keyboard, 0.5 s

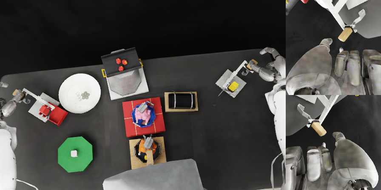R 435 911 452, -51 61 60, -76 0 -64, 48, tips -46 -67 201, -44 -124 200, -19 -77 100, 0 -79 94, 19 -84 81. L -476 912 326, 33 62 72, -91 1 41, 45, tips -47 72 199, -45 125 199, -17 76 101, 2 78 95, 21 81 85. Camera 1073, 0 95 32, 100 0 0

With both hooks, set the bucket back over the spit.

R> a2 f19 w1 q1 x1 L> d1 f17 z2
